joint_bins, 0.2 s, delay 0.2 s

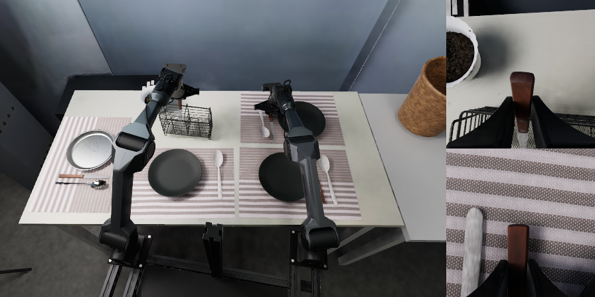R joints 17 158 -144 2 61 2, 603 -223 17, 36 3 -93, 8 -100 0, 15. L joints -9 128 -122 10 60 -19, 546 164 178, 50 4 -87, 0 -100 -5, 15. Camera -194 -10 958, 53 0 -85, 1 -100 0

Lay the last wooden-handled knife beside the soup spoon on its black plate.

128 128 128 128 128 128 0 135 109 135 109 118 154 0
